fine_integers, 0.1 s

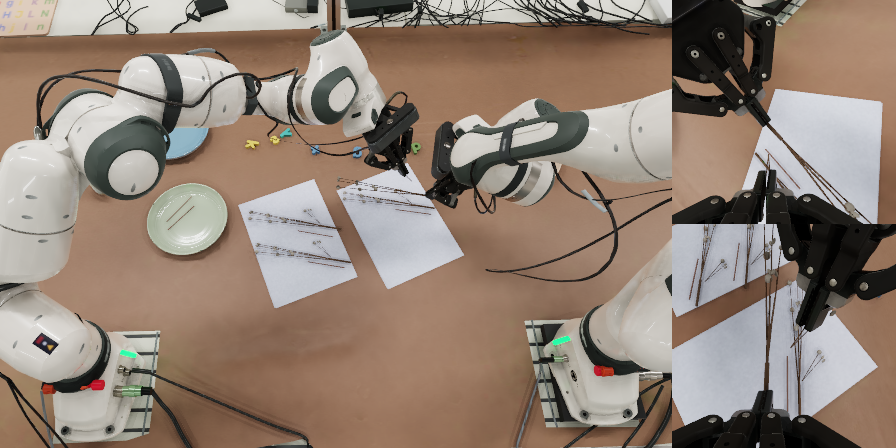R 331 -207 137, 9 43 -90, 98 -20 0, 3. L 384 -142 161, -35 -47 -81, -61 77 -18, 6. Camera -238 22 1154, 44 -1 -90, -3 -100 -1
33117,-20670,13748,-21779,-17728,-5008,316,38412,-14198,16109,7736,-24710,4861,575

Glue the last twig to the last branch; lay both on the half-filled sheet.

30595,-23940,9373,-21328,-18205,-5012,0,35844,-19301,10389,8761,-24371,4701,0
